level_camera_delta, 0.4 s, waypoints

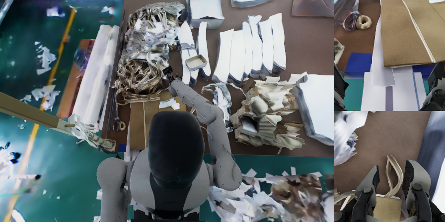R 58 1114 660, -3 68 73, 88 -34 34, 36. L -252 1095 86, 3 17 99, 100 -1 -3, 121. Camera 1166, 0 94 33, 100 1 0

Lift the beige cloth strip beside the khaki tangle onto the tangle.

R500512502496504504495 L500500500
